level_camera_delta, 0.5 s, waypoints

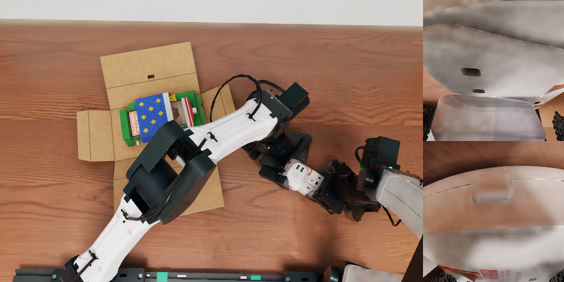R 259 730 186, -33 91 26, -59 1 -81, 66. L 199 703 215, 49 79 -37, 58 1 81, 92. Camera 750, -1 92 39, 100 1 0

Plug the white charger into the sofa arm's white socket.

R497501497498501502459 L498503499499500501501
